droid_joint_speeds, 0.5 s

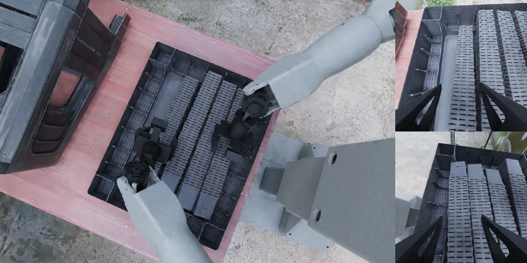R joints -1 -45 46 115 3 -25 40, 333 -17 115, 11 69 -72, 99 -4 11, 77. L joints 27 28 -50 -84 -5 21 59, 537 -13 112, 1 -63 -77, -100 5 -5, 77. Camera 397 37 967, 4 -11 -99, -95 -32 -1

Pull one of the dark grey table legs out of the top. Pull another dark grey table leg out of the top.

[-0.02, 0.01, 0.04, -0.02, 0.03, 0.03, 0.02, 0.13, 0.03, -0.02, -0.03, 0.04, -0.01, -0.04, 0.04, 0.13]
